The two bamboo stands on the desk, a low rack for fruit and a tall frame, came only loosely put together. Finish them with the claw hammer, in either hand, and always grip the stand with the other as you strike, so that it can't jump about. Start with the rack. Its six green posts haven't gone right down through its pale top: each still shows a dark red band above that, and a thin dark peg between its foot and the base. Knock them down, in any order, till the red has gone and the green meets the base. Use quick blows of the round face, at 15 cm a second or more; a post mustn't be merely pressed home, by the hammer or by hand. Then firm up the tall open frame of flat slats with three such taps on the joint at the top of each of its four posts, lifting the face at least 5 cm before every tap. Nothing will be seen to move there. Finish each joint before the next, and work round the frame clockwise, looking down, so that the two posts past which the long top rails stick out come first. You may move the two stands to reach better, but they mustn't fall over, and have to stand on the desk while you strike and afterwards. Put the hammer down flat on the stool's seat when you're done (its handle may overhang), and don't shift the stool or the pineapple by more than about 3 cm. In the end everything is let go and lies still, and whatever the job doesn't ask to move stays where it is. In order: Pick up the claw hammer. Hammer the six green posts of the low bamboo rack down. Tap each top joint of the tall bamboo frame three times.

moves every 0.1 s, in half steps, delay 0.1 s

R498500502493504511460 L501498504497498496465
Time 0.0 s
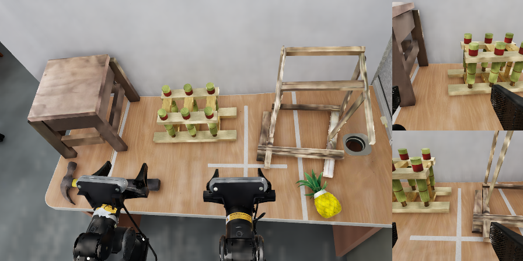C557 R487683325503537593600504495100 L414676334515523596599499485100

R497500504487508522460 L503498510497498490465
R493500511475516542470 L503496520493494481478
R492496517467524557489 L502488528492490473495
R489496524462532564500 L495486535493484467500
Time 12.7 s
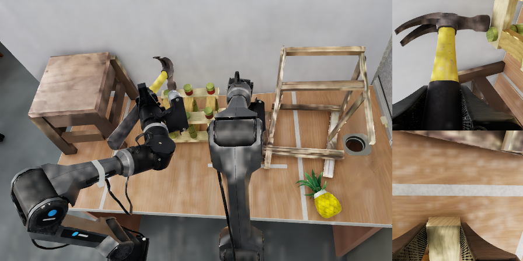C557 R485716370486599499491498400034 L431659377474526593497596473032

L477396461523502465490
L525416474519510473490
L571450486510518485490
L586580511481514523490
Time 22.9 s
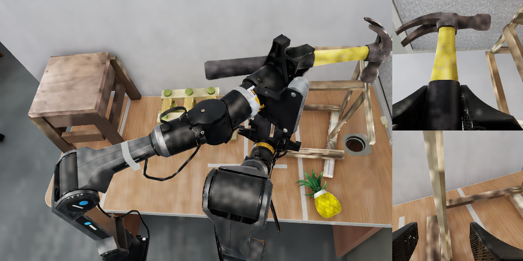C557 R516693365531545584592508461056 L528613350581510558493600493032

hold
R500504502500500500481
R501504504500500500481
R501502504500500500460
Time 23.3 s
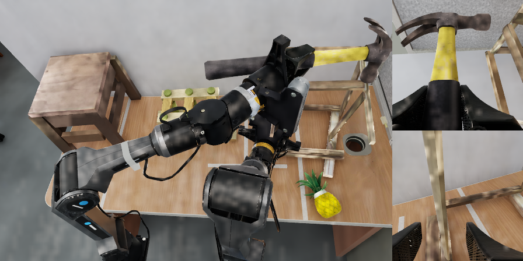C557 R516694365531545584592508461043 L528613350581510558493600493032

R501500504500500500462
R501498504500500500476
R500498502500500500491
R500498502500500500491
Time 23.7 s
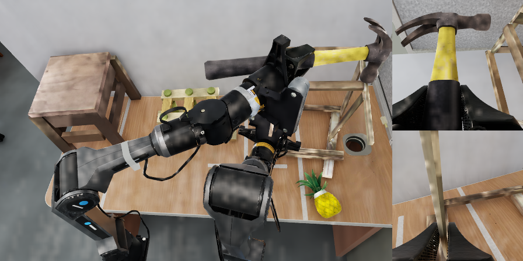C557 R517694365531545584592508461010 L528613350581510558493600494032

R500498502500500500491
R500500502
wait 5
L502468502501500492490
L504436503504500485490
L511470507501500494490
L515520506497502504490
L525604509489502522490
L534666512485502536490
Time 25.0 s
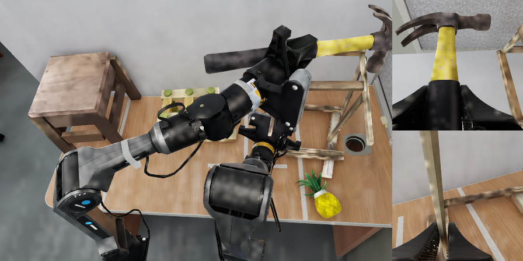C557 R517694366531545584592508461010 L529609350581507558495600496032

L521594509491500519490
L503494504498500498490
L486416502506498481490
L480376501506498471490
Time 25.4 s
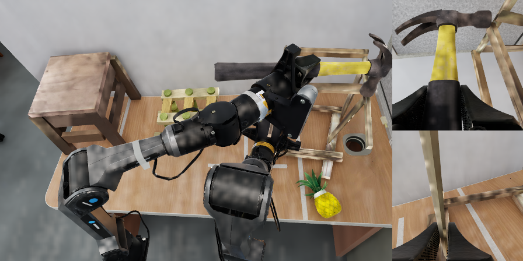C557 R517694366531545584592509461009 L532621350581516557486599493032

L486424500501498480490
L494486499497500494490
L508582503490500517490
L525656509486500534490
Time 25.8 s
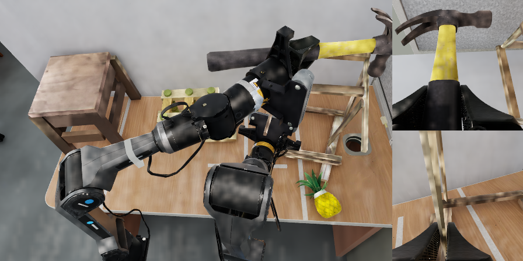C557 R517694366531545584592508461009 L530610350581508558494600495032

L515588506492500519490
L499494504497500496490
L484416504506498481490
L478374503508498471490
